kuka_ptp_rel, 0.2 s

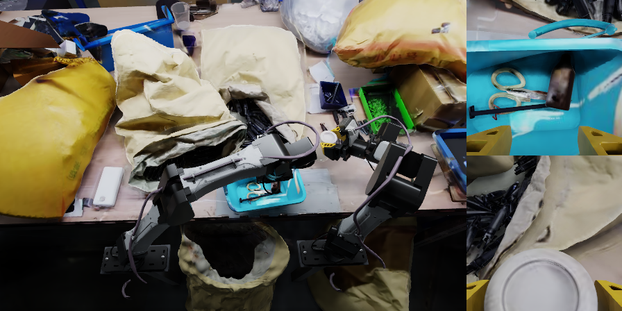R joints -31 98 49 -15 -66 -62, 359 -343 111, 61 71 -35, 75 -66 -1, 63. L joints -70 132 133 -81 -18 -75, 214 -123 156, 35 -5 -94, 10 -99 9, 41. Camera -163 -10 926, 50 0 -87, -3 -100 -2

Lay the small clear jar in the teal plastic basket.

R: PTP_REL {A1 0.11, A2 -1.89, A3 1.25, A4 -2.95, A5 0.42, A6 -0.50}
R: GRIP(22.1)
L: PTP_REL {A1 0.39, A2 -3.91, A3 -5.96, A4 2.64, A5 0.03, A6 0.82}
L: GRIP(81.5)
